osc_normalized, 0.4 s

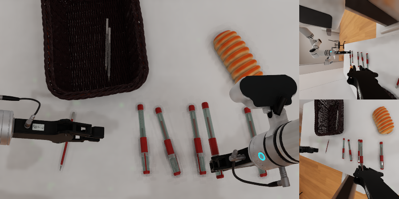R 248 -118 89, -4 35 -93, 17 -92 -36, 13. L 291 107 154, 2 -93 -38, -2 38 -93, 23. Camera 150 -2 848, 28 2 -96, 2 -100 -1

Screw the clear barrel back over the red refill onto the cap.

[0.081, -0.257, -0.392, -0.487, -0.077, 0.104, 1.00, -0.003, 0.007, 0.001, 0.000, 0.000, 0.000, 0.26]
